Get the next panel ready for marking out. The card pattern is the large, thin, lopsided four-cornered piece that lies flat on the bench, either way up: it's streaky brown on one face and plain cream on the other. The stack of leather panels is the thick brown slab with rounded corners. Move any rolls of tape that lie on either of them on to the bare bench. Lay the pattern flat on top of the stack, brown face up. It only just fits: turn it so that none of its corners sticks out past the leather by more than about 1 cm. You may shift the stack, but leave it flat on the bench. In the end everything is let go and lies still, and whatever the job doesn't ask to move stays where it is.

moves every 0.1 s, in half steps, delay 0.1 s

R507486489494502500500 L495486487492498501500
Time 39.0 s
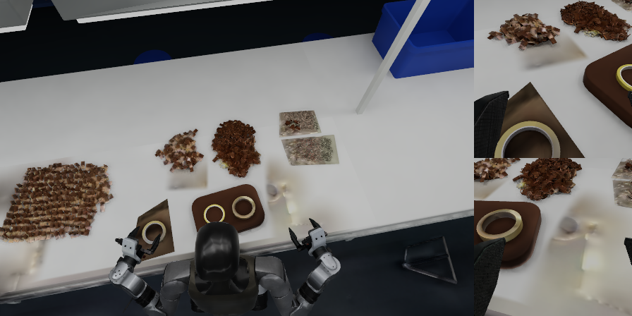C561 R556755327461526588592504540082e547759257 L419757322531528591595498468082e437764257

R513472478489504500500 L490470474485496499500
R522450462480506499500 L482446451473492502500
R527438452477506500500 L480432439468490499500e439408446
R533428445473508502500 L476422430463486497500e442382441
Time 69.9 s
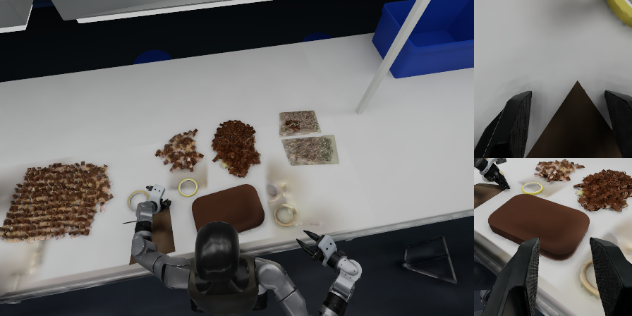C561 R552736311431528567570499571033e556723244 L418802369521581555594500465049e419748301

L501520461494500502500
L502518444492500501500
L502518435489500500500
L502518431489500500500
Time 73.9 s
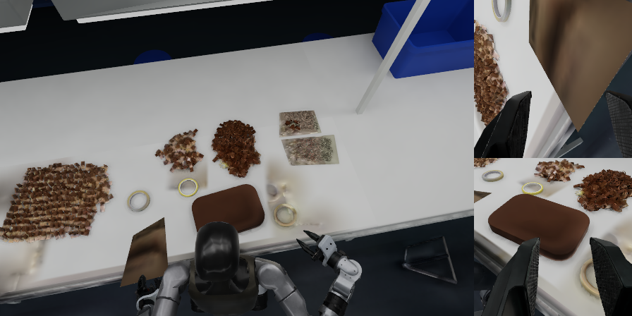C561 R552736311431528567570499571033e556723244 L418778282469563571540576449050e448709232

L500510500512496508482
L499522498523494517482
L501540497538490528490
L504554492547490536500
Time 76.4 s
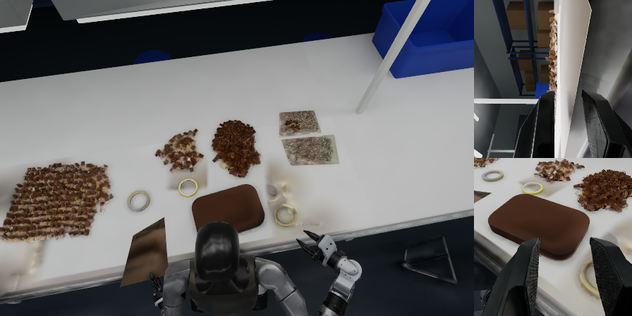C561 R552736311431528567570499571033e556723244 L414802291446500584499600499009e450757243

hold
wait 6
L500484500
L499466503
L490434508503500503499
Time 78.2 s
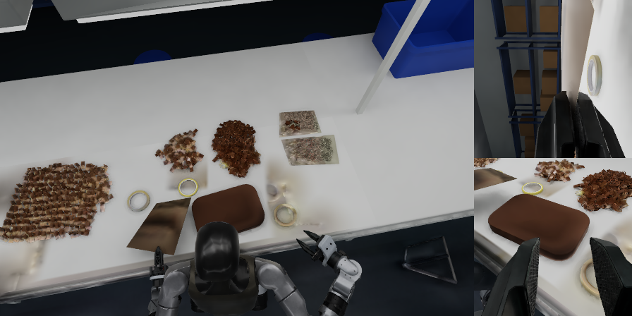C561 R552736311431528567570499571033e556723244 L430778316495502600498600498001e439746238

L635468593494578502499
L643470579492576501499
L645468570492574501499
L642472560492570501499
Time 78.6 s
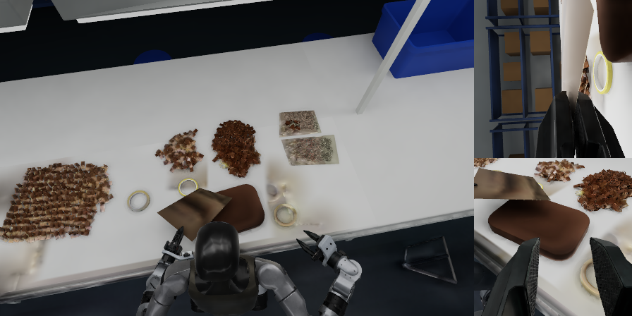C561 R552736311431528567570499571033e556723244 L451775331536508593493600494001e429750248

L639478553490568502499
L600514533486548503499
L561550516483530506499
L527564503485512506499
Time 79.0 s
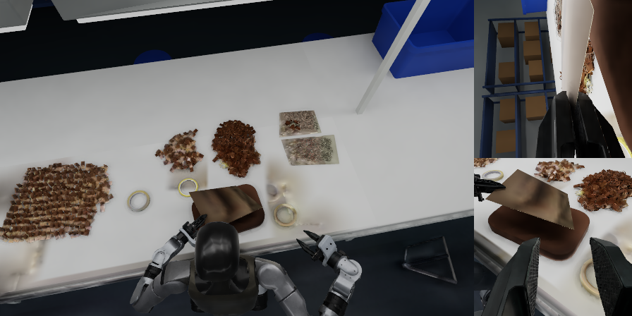C561 R552736311431528567570499571033e556723244 L472777340567518572487598488001e423758265

L513554501494506507499
L507526502
L506502504
L506492504
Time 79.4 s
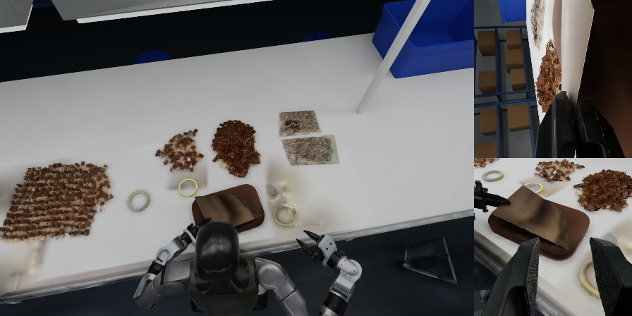C561 R552736311431528567570499571033e556723244 L473785339568524570483597484001e424760268

L506490504
L504490505
L504488505
L503490503
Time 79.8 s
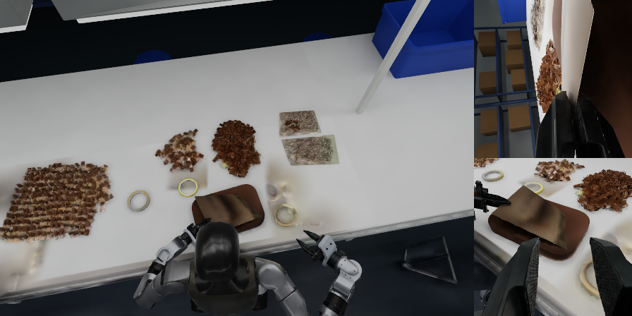C561 R552736311431528567570499571034e556723244 L473785339568523570483597484001e424760268

L503492503
L503492501
L501492502
L501494502
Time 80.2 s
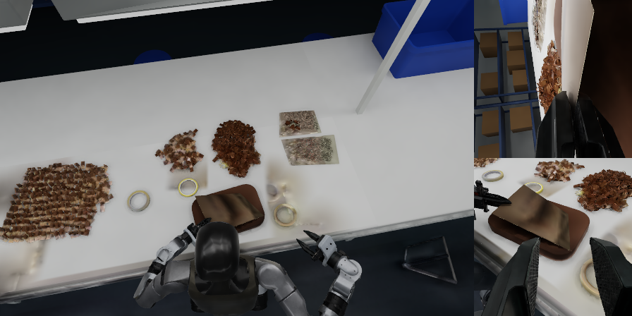C561 R552736311431528567570499571034e556723244 L474784340568523570483597485001e424760268

hold
hold
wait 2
L500498500499500498522
L500500500499500498522
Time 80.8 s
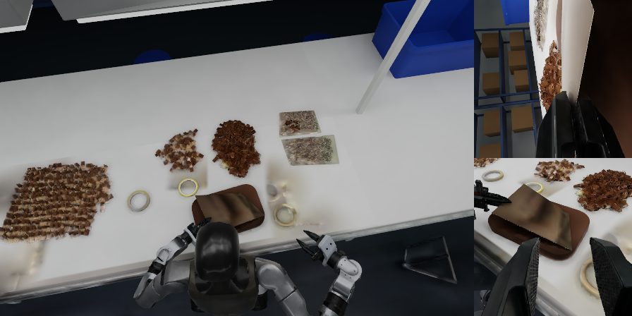C561 R552736311431528567570499571034e556723244 L474784340568522570483598486005e424760268

L500500500499500498514
hold
hold
hold
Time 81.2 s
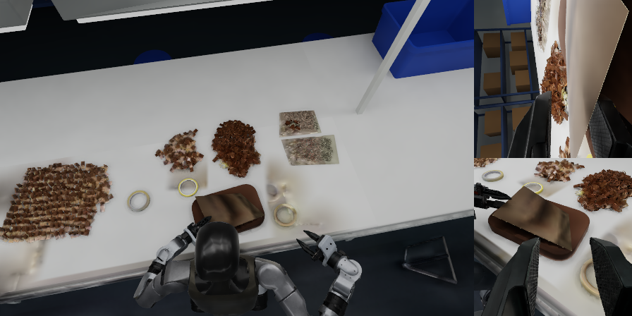C561 R552736311431528567570499571034e556723244 L474784340569521570484598486022e424760268

hold
L500512500489500511500
L500522500482500520500
L502528499473500529500
L501530497466500534500
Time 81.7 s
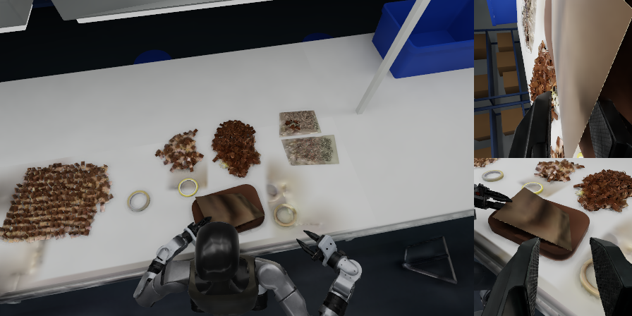C561 R552736311431528567570499571034e556723244 L474787340566532568476595478022e423760269

L487522483470500528500
L474516471478500521500
L459504458489500511500
L454492455
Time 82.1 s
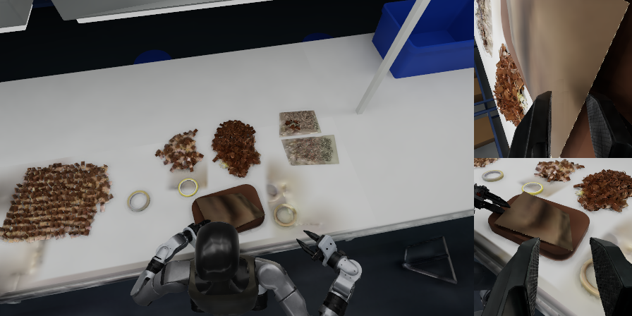C561 R552736311431528567570499571034e556723244 L469791335559554560461584462022e421756268

L459448464504496494500
L468408478508492488500
L460392485506474476500
L446396488502456465500
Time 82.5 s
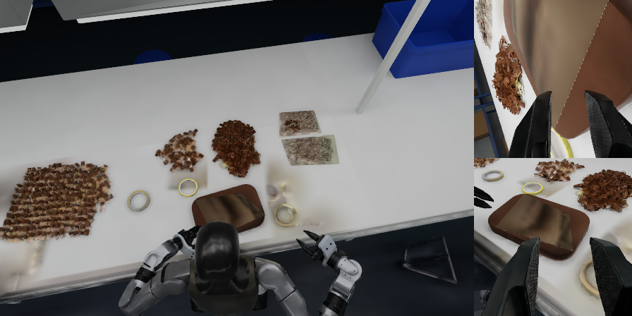C561 R552736311431528567570499571034e556723244 L462781328559551563468586460022e418746259

L444418493500454466500
L451432499502460471500
L471460502503476484500
L486482503502488493500
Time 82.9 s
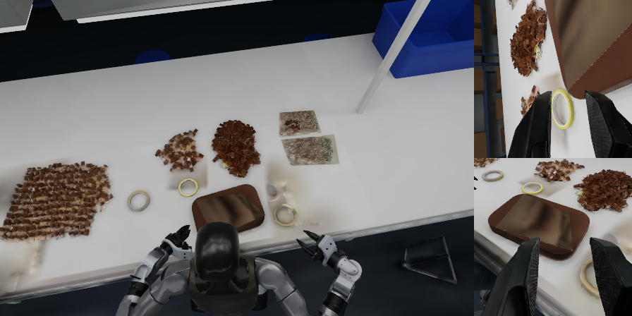C561 R552736311431528567570499571034e556723244 L454770327551543575493589454022e420740250

L494496502
hold
hold
hold
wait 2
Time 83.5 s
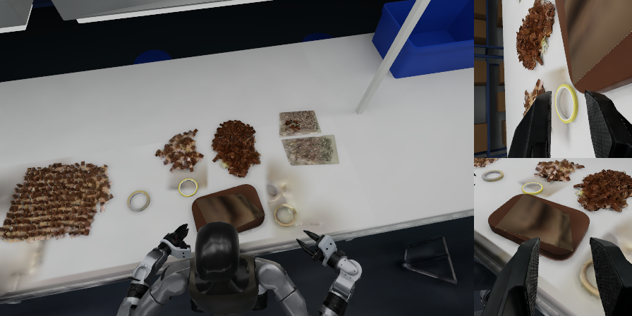C561 R552736311431528567570499571034e556723244 L453769327549541577497589455022e421739248

hold
hold
hold
hold
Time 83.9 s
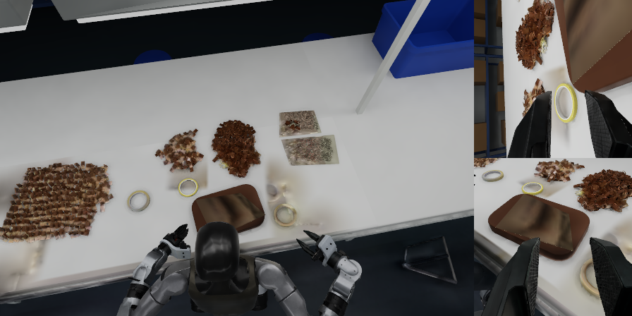C561 R552736311431528567570499571034e556723244 L453769327549541577497589454022e421739248

hold
hold
hold
hold
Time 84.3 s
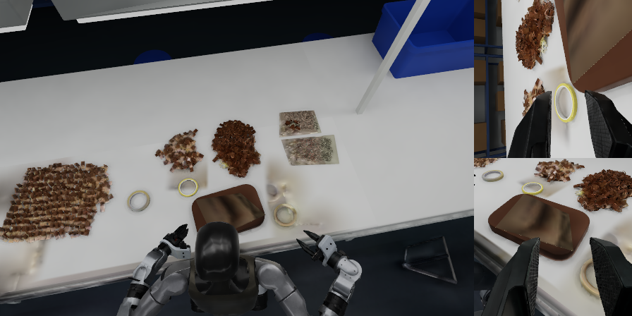C561 R552736311431528567570499571034e556723244 L453769327549541577497589454022e421739248

hold
hold
hold
hold
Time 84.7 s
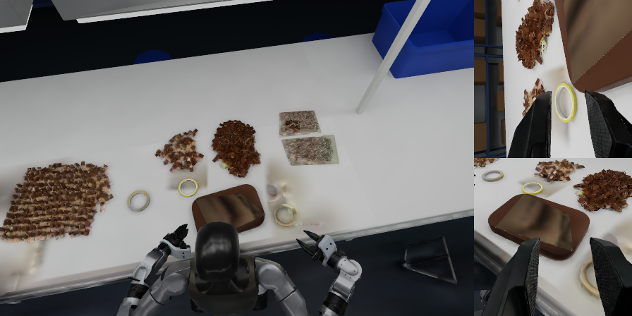C561 R552736311431528567570499571034e556723244 L453769327549541577497589454022e421739248

done
